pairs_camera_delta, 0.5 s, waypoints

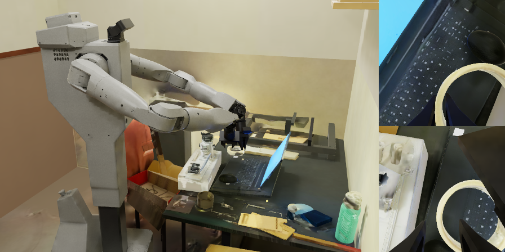R 212 107 1884, 6 63 77, 99 4 -10, 37. L 292 124 1901, 8 98 -18, -99 5 -15, 11. Camera 933, 0 -94 -34

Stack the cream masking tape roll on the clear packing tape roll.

R: position x=-1 y=+17 z=+21 rotation rx=-0.1 ry=+0.3 rz=-0.2 grip=-1 | L: rotation rx=+0.0 ry=-0.1 rz=-0.1 grip=-7
